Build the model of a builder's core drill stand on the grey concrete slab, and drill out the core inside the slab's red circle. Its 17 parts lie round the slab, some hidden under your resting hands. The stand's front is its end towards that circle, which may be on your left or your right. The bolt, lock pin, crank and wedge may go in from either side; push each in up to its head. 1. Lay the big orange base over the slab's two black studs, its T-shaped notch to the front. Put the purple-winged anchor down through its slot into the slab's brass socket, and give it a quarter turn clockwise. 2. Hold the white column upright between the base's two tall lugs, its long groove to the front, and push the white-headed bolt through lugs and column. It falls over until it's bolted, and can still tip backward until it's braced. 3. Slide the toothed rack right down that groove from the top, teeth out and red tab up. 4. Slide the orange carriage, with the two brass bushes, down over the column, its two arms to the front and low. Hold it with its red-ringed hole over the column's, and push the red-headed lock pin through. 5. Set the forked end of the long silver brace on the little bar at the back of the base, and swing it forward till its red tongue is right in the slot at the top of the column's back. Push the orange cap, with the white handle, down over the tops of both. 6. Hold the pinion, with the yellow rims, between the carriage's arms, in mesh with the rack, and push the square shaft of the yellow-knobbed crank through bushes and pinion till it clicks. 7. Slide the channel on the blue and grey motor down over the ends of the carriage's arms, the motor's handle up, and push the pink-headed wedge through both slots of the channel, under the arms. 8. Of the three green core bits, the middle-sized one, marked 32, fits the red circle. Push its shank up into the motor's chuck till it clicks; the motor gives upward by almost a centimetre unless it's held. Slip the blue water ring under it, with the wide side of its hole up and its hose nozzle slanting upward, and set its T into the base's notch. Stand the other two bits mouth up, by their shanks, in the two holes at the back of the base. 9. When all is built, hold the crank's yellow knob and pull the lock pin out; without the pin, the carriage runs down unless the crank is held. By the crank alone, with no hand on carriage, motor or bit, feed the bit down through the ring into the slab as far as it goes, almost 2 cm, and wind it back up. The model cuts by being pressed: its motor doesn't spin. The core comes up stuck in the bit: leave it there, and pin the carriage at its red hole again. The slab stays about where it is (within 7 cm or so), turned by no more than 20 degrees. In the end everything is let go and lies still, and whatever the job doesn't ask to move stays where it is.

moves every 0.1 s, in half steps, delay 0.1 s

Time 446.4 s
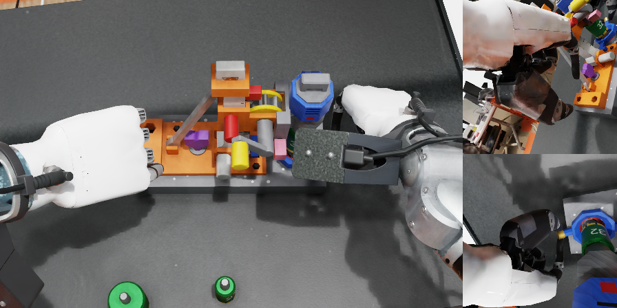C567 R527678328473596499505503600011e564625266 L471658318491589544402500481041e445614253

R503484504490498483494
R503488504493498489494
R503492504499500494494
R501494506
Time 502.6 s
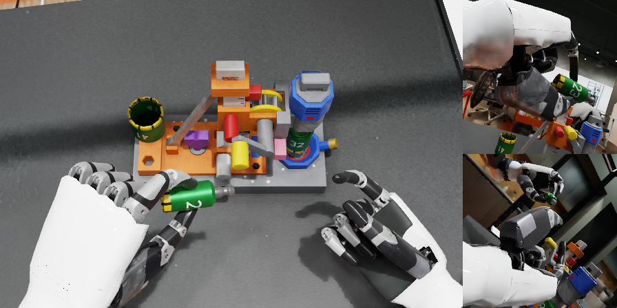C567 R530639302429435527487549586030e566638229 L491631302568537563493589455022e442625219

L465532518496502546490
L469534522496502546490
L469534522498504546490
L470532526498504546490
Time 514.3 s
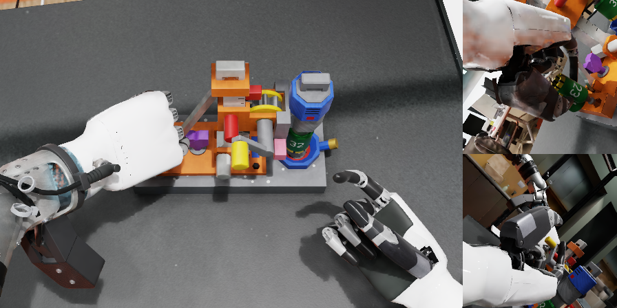C567 R530639302429435527487549586031e566638229 L477669330490584554404507473022e449616257

L503508494
L498506498
L496508498
L494510497
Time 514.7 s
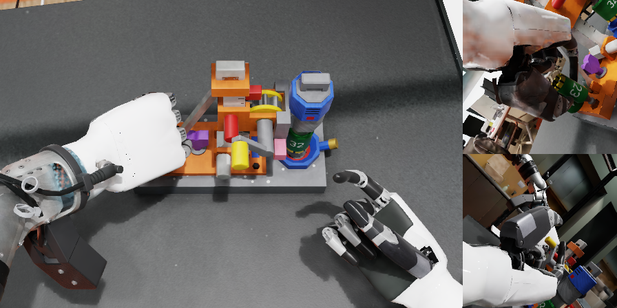C567 R530639302429435527487549586031e566638229 L477670330490584554404506473022e449616257

L498508498
L502506496
L502508496
L504508497
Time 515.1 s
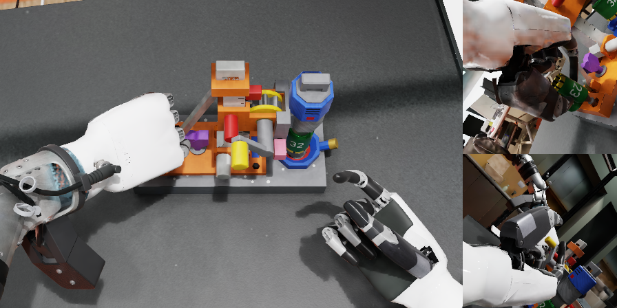C567 R530639302429435527487549586031e566638229 L477670330490584554404506473022e449616257

L502508496
L500508498
L499510496
L499512496
L501510496
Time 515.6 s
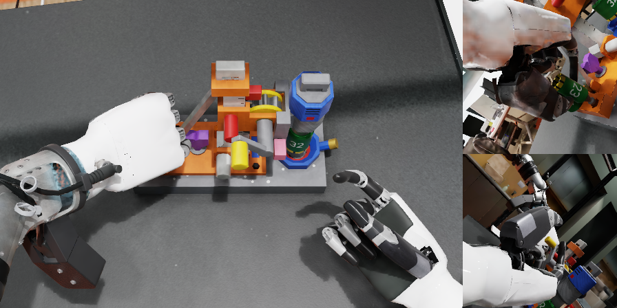C567 R530639302429435527487549586031e566638229 L477670330491584554404506473022e450616257

L499510496
L501510496
L501510496
L499510496
L499510496
L499510496
L499510496
L501510496
L499510496
L499510496
L499510496
L501510496
L501506496
L500500498
L502496500500500500490
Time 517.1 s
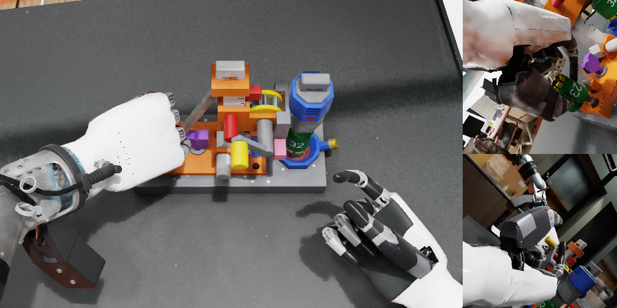C567 R530639302429435527487549586031e566638229 L477670331490584554404506473022e450616257

L502490500
L500492498
L499496492500500500490
L499498494
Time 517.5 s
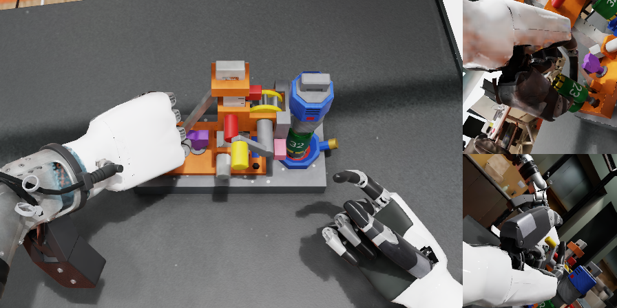C567 R530639302429435527487549586031e566638229 L477670330490584554404505474022e449616257

L498496498
L500494502
L498494502
L498494502
L500494502
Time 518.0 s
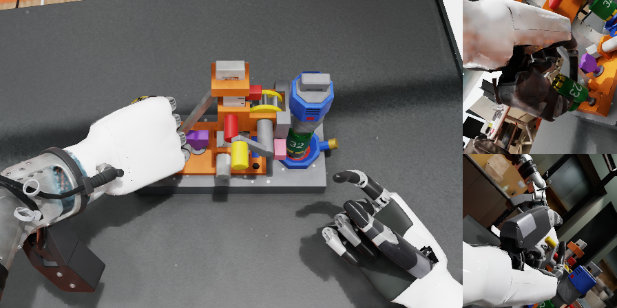C567 R530639302429435527487549586032e566638229 L477670329489584554404505474022e449616256

L500494502
L500496502
hold
hold
